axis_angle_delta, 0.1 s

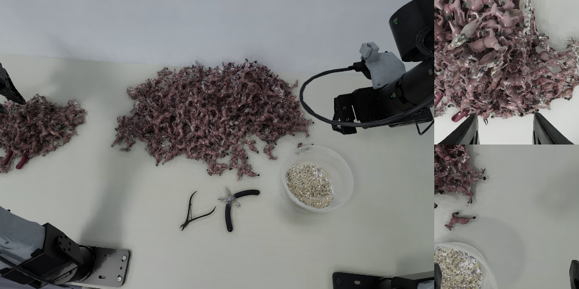R 308 -239 138, 20 4 -98, 23 -97 1, 98. L 319 528 111, 1 0 -100, 57 -82 1, 42. Camera 60 -1 548, 40 8 -91, 9 -99 -5

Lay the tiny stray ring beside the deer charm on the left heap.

right position: 0.0 0.0 0.0; gripper: 9.8
left position: -1.4 -0.7 4.3; rotation: -0.06 0.70 -0.71 0.7; gripper: 7.8
